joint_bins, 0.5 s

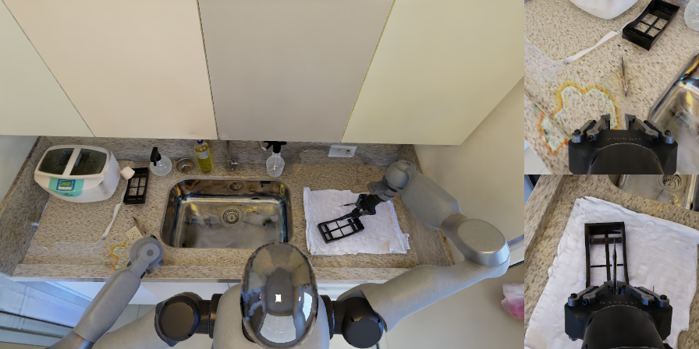R joints -113 -33 55 88 42 13 -69, 421 -351 70, -10 35 -93, 96 29 1, 8. L joints 140 -29 -93 -140 -129 19 -75, 301 481 51, 42 37 -83, 66 -76 0, 25. Camera -113 41 1183, 55 -1 -83, 1 -100 2

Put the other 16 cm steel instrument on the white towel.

96 112 136 76 145 143 124 0 128 128 128 128 128 128 128 60
